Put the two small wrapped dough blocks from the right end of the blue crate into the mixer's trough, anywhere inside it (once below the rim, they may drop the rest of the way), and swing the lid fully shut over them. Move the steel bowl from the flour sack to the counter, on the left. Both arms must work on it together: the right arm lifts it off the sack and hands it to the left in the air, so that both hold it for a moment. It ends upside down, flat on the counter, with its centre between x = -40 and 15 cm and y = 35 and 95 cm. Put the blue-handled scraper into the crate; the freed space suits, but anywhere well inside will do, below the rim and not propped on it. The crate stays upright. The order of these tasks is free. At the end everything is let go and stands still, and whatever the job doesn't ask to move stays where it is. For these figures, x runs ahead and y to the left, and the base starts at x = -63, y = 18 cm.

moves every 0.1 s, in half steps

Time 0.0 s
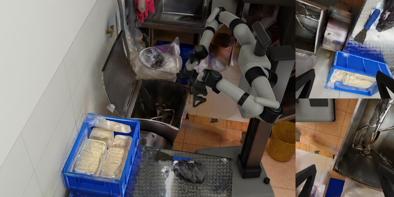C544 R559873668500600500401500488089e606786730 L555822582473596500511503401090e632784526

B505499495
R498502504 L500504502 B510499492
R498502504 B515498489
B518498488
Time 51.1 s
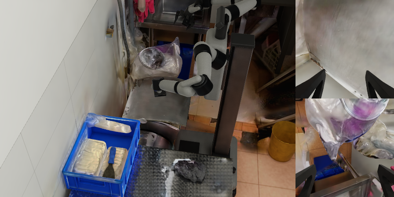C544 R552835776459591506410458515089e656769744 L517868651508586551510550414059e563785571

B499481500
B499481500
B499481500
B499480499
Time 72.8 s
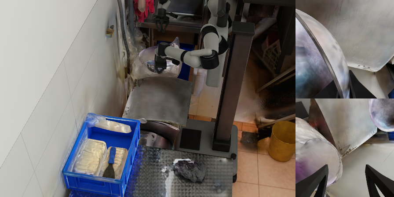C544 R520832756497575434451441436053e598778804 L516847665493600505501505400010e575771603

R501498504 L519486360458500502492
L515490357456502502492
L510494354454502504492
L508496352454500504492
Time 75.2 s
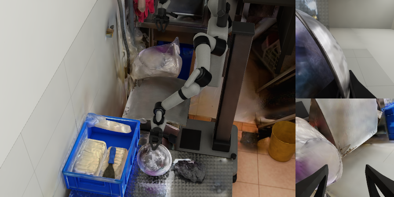C544 R520832756497575434451441436053e598777804 L506862532486491401502400508010e566799601

L499530484492500499492
L499532492
L497532496
L499530496
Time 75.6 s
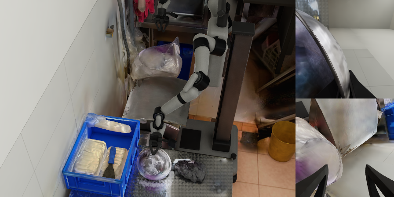C544 R520832756497575434451441436053e598777804 L506868531486490401502401510010e565806602

L502518500506502497540
L503510504513502496540
L503506508520500496540
L503502506522498496523
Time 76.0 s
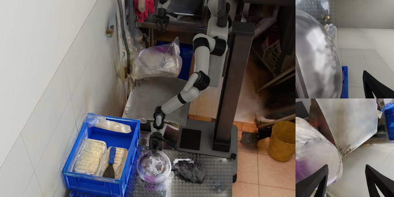C544 R520832756497575434451441436053e598777804 L506874533485502401500400498054e565804602

L501500506522500496513
L503500506522500496506
L507506507523500494507
L506508509523500494505
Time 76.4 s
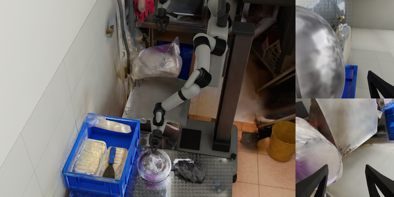C544 R520832756497575434451441436053e598777804 L506876535485520403498402480066e566799601

L506514511522500496509
L505520515522500496506
L507530517522500496510
L505534517520500496507
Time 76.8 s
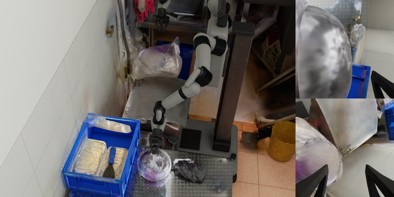C544 R520832756497575434451441436053e598777804 L507881539486535408496406465077e567797600

L507538515519500494510
L507542515521500494507
L506542511521500494510
L505538505522500496507
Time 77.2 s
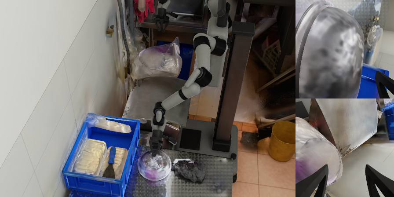C544 R520832756497575434451441436053e598777804 L507890543487551415493414449088e567798601

L505532507522500496500
L506528511521500494500
L504520513520500496500
L504514513516500497500
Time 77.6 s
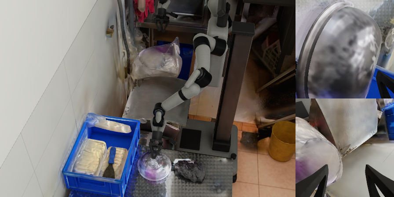C544 R520832756497575434451441436053e598777804 L508895546488564424492423437090e567799601

L507506503508500497500
L505498495
L503496491
L503494491
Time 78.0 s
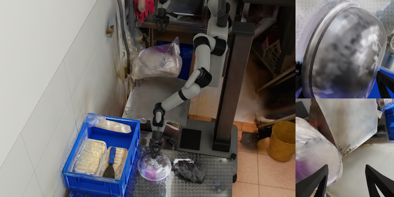C544 R520832756497575434451441436053e598777804 L508897548489567427491426433090e567799601

L503494491
L504496491
L503496491
L503496493
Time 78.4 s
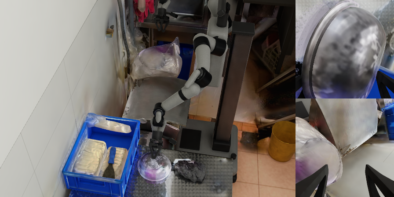C544 R520832756497575434451441436053e598777804 L508896548489567427491426434090e567799601

L503498495
L501498496
hold
hold
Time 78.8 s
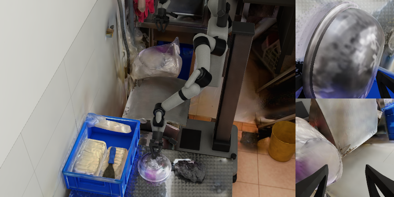C544 R520832756497575434451441436053e598777804 L508896547489566426491425434090e567799600

hold
hold
L502502512
L502502524
L504502534
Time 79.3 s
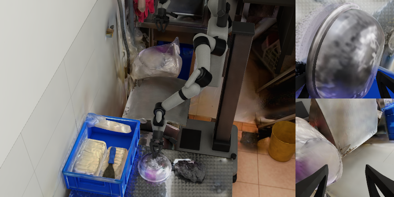C544 R520832756497575434451441436053e598777804 L509896549489566426490425435090e567798600

L500500535
L501496530
L501496530
L502494532
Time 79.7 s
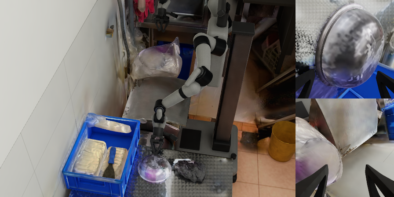C544 R520832756497575434451441436053e598777804 L510896555489566426490425435090e567796600

L502494534
L504478534
L504460536
L502434542
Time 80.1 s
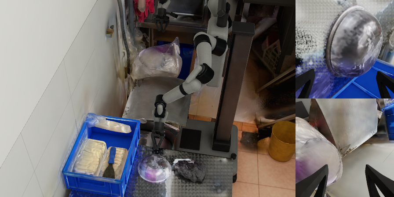C544 R520832756497575434451441436053e598777804 L511893561489567426490425434090e569792600

L503418548
L503414550
L505416548
L505436540
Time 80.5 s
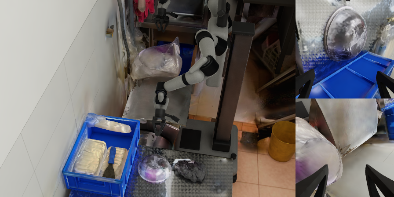C544 R520832756497575434451441436053e598777804 L512875571489566426490425434090e573780601

L504452532
L503478516
L502494510
L503500506
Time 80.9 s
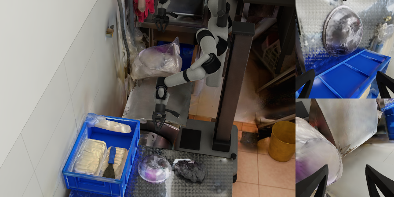C544 R520832756497575434451441436053e598777804 L512871574489566426491425435090e575777601

L503502506
L503502506
L503502506
L501500504
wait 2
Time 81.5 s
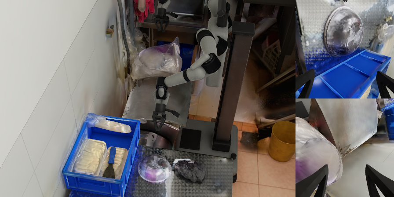C544 R520832756497575434451441436053e598777804 L512871574489566426491425434090e575777601

hold
hold
hold
hold
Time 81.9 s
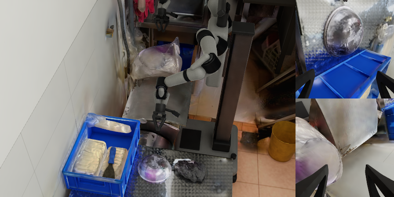C544 R520832756497575434451441436053e598777804 L512871574489566426491425434090e575777601

hold
hold
hold
hold
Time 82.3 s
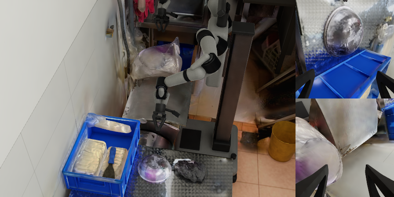C544 R520832756497575434451441436053e598777804 L512871574489566426491425434090e575777601

hold
hold
hold
hold
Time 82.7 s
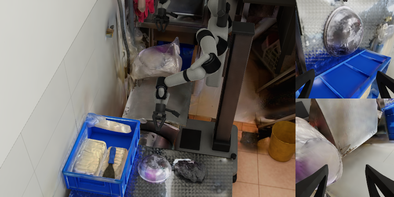C544 R520832756497575434451441436053e598777804 L512871574489566426491425434090e575777601

done
